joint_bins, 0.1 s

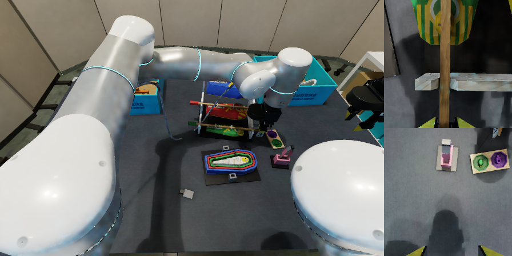R joints -118 123 -16 115 -70 11 -12, 507 -524 273, 0 0 -100, 100 -1 0, 47. L joints 103 0 3 78 87 18 110, 636 -308 69, 0 1 -100, 99 -14 0, 17. Camera 141 35 736, 61 -2 -79, -3 -100 0

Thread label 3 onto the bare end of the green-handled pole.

128 128 128 128 128 128 128 142 128 129 128 129 128 128 128 0
